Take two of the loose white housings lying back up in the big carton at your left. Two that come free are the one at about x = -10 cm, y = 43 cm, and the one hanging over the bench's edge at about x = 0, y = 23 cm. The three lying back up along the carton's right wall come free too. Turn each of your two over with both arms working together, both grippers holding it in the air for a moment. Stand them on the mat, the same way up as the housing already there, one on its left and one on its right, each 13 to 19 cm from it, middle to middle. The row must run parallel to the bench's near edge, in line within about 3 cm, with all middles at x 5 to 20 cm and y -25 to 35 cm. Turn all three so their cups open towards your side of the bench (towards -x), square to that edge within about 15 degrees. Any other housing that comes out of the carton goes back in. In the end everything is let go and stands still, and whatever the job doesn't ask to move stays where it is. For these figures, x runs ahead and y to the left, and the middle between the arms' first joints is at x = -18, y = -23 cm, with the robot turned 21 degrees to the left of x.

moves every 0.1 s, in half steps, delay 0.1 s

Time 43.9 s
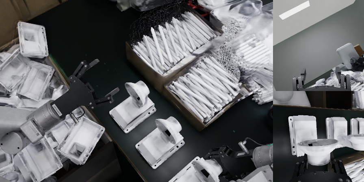C564 R548691287451587508443461573048e607600214 L483638328581456538557544431069e382608289

R498514501
R498510501
R498508501
R500506500499500498524
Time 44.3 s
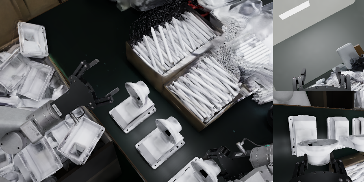C564 R548693287450587507443461572048e607601215 L483638328581456538557544431069e382608289

R501502502499500498524
R501502502499500498520
R502502499500500500505
hold
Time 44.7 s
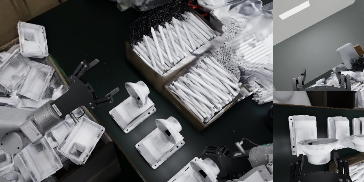C564 R548693287451587507443462573070e607601215 L483638328581456538557544431069e382608289

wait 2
R509484498
R517470499
R527452501
R533442501
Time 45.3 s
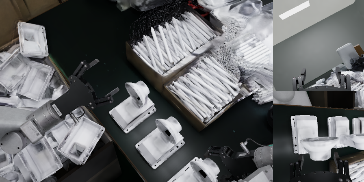C564 R550690286451587506443462573070e607599214 L483638328581456538557544431069e382608289

R535436502
R535436502
R531444503
R527452504
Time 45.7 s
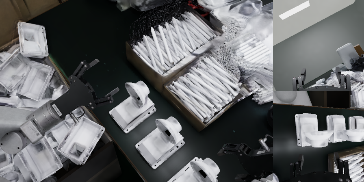C564 R556679285451587506443462573070e608595209 L483638328581456538557544431069e382608289

R517472504
R507488505
R501496502
R501496502
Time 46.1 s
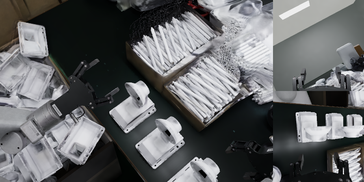C564 R559675285451587507443462573070e608593207 L483638328581456538557544431069e382608289

R501496502
R500496503
R500496503
hold
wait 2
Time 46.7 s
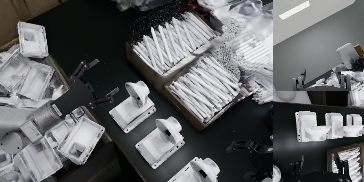C564 R559674286451587507443462573070e608593207 L483638328581456538557544431069e382608289

hold
hold
hold
hold
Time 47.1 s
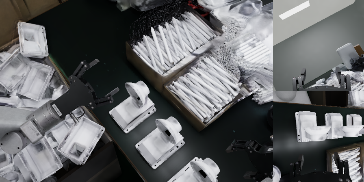C564 R559674286451587507443462573070e608593207 L483638328581456538557544431069e382608289

hold
hold
hold
hold
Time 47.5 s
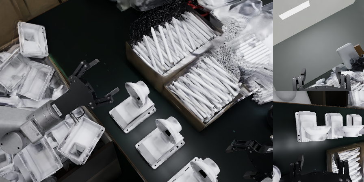C564 R559674286451587507443462573070e608593207 L483638328581456538557544431069e382608289

hold
hold
hold
hold
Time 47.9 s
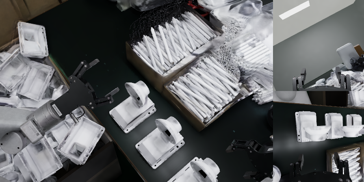C564 R559674286451587507443462573070e608593207 L483638328581456538557544431069e382608289

done
